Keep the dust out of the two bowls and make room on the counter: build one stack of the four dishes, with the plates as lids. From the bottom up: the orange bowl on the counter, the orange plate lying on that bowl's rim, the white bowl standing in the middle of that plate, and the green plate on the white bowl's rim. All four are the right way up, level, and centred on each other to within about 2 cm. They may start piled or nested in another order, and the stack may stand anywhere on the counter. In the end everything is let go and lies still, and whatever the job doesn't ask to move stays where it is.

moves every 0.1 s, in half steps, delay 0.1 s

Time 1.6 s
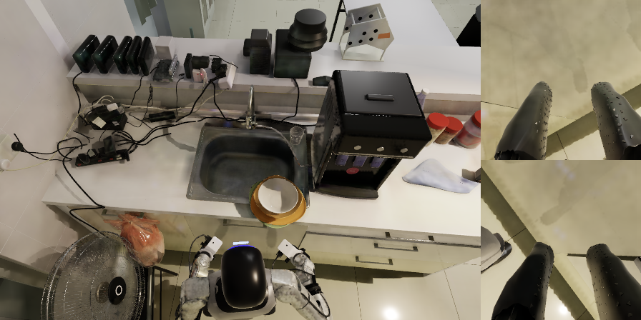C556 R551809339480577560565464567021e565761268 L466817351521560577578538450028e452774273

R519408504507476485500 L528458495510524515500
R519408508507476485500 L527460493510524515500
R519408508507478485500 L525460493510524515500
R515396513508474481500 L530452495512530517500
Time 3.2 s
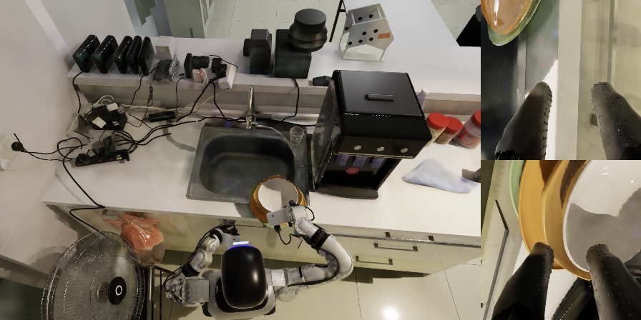C556 R544754357492589544477455586021e572710300 L493779355556556561495576436028e439768294

R499484512506502503500 L538454520510536519500
R499484512506502503500 L537456524508534519500
R501484512506502501500 L537456528508534519500
R499486510 L535458529508532517500
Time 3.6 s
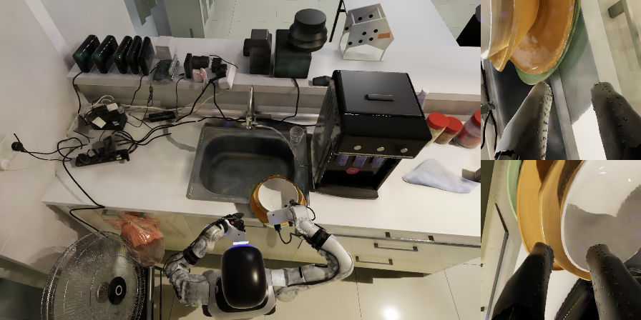C556 R544753358491589544479455587021e572710300 L501770359562559552470579447028e440762308

R499490506 L531464525505528514500
R498496502 L524470522503522510500
L512480517501512506500
L510480515502510504500
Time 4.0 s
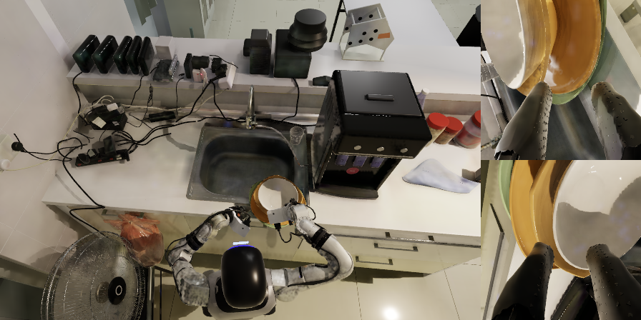C556 R544752359490588546479453586021e572711300 L507764363565564542452577457028e443754318

Re504510504 L510478515504510502500
Re504510504 L512476515504510502500
R500494502 L510478515502508502500
R500490504 L509476513502506502500
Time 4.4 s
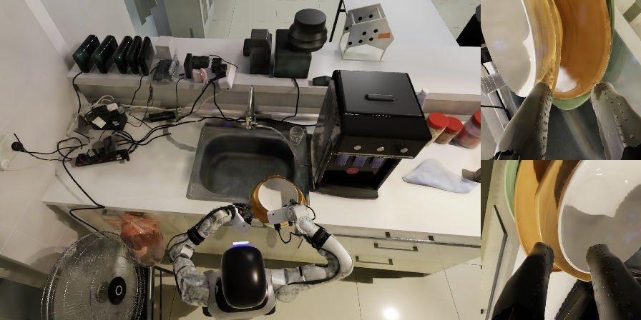C556 R543753358490589545479453586021e573711300 L509762364565565539447576462028e444752321

L507478513502506500500
R504504500 L507478513504506500500
L505478514504506500500
L505480512
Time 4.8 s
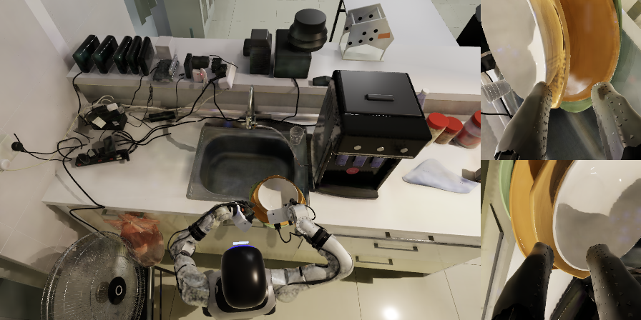C556 R543752359490588546479453586021e573711300 L510761365565567536443574465028e446749323

L501482508
L501484506501498494500
L501482508501498494500
L499482508501498494500
